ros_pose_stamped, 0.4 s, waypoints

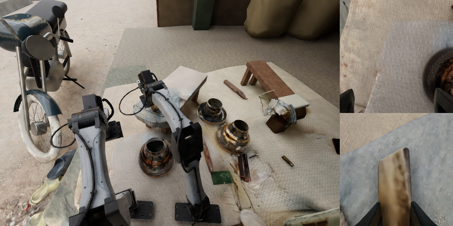R 470 99 245, 59 18 -79, 50 -85 18, 29. L 220 247 266, 37 19 -91, 40 -91 -3, 79. Camera -120 -28 802, 67 3 -74, 5 -100 1
right_pose: {position: {x: 0.4699, y: 0.0986, z: 0.2449}, orientation: {x: 0.904, y: 0.275, z: 0.326, w: 0.002}}
right_gripper: {position: 0.0289}
left_pose: {position: {x: 0.2196, y: 0.2475, z: 0.2657}, orientation: {x: -0.956, y: -0.199, z: -0.206, w: 0.059}}
left_gripper: {position: 0.0788}

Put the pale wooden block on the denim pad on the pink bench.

right_pose: {position: {x: 0.4687, y: 0.0977, z: 0.2411}, orientation: {x: 0.904, y: 0.270, z: 0.332, w: 0.001}}
right_gripper: {position: 0.0202}
left_pose: {position: {x: 0.2196, y: 0.2475, z: 0.2657}, orientation: {x: -0.956, y: -0.198, z: -0.206, w: 0.059}}
left_gripper: {position: 0.0798}
